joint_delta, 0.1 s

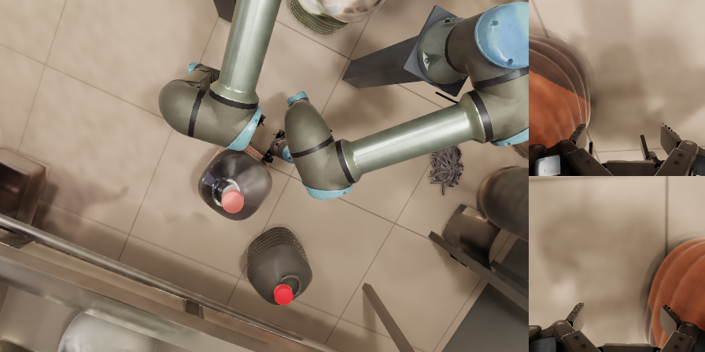R joints -130 21 78 -203 -95 58, -446 -78 93, -13 21 -97, -98 11 15, 88. L joints 278 17 87 -207 -67 -69, -420 2 148, -13 -42 -90, 98 -18 -6, 87. Camera -314 85 1531, -18 -14 -97, 43 -90 5

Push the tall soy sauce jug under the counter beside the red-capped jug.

R504488501510498504500 L497488502509501497499
